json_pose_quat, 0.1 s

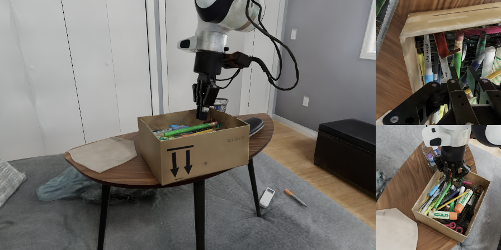R 610 214 106, -7 21 -97, -97 20 11, 20. Camera 36 595 309, 82 -48 -32, -52 -86 -4
{"arm": {"position": [0.610, 0.214, 0.106], "rotation": [0.041, -0.623, 0.774, 0.106], "gripper": 0.020}}

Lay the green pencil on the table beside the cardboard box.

{"arm": {"position": [0.610, 0.212, 0.093], "rotation": [0.052, -0.628, 0.770, 0.099]}}
